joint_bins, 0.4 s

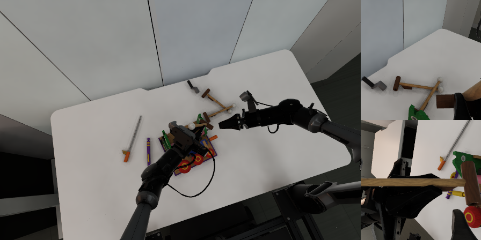R joints 3 101 -52 81 55 -51, 330 -91 259, 22 86 -47, 16 -50 -85, 39. L joints -36 101 -47 49 -40 -43, 344 -8 266, 48 -83 -27, -83 -53 17, 9. Camera 197 119 916, 29 -10 -95, -33 -94 0

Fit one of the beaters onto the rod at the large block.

128 128 128 128 128 128 96 128 128 128 128 128 129 0
